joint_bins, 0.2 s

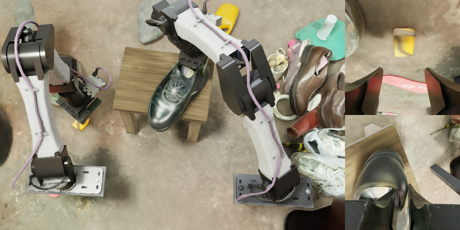R joints 38 134 110 -79 24 64, 329 -78 330, 10 -45 -89, -42 -83 37, 13. L joints 9 142 48 5 3 47, 249 336 89, 3 -5 -100, -61 -79 2, 67. Camera -115 -15 1292, 30 2 -95, 5 -100 0

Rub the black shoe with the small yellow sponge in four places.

128 128 128 128 128 128 0 128 128 128 129 128 128 195
